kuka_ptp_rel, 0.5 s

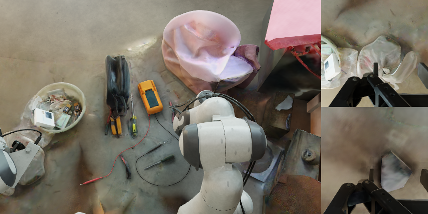R joints 4 14 -15 -152 3 172 17, 438 -362 13, 11 -7 -99, 53 85 0, 71. L joints 26 -52 -4 -153 -1 107 -32, 284 382 342, 6 8 -99, -81 59 0, 63. Camera -10 -74 1315, 39 -8 -92, -20 -98 0

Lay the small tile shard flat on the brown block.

R: PTP_REL {A1 -0.18, A2 -0.03, A3 0.09, A4 0.03, A5 0.01, A6 -0.05, A7 -0.22}
R: GRIP(67.7)
L: GRIP(62.1)
